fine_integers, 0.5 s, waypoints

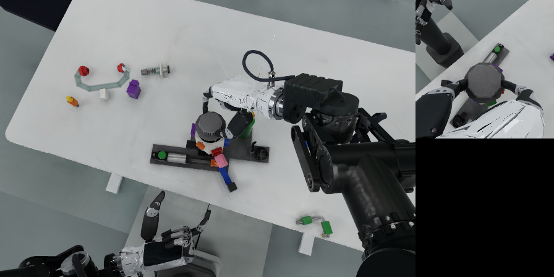R 416 50 215, -45 35 -82, 62 78 -1, 43, tips 0 97 197, -1 169 206, -11 117 143, -31 122 144, -48 129 144. L 246 41 166, 98 -6 19, 1 -95 -32, 92, tips 25 75 196, 26 189 207, 31 119 145, 50 121 142, 66 128 140. Camera 241 -21 760, 25 12 -96, 36 -93 -2
41644,4983,21484,-8487,-24155,-2546,4339,-36,9654,19682,-109,16919,20601,-1098,11706,14323,-3052,12178,14419,-4799,12942,14445,24554,4062,16563,-18484,3595,-22501,9180,2477,7507,19584,2598,18950,20692,3118,11904,14549,4954,12117,14222,6617,12816,13968

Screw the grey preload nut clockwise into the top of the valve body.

41677,4880,21011,-8569,-23976,-2655,0,-35,9641,19683,-109,16916,20601,-1098,11706,14322,-3051,12179,14417,-4799,12942,14445,24577,4065,16542,-18458,3589,-22513,9500,2483,7573,19601,2607,18888,20706,3117,11904,14548,4947,12119,14202,6617,12816,13968
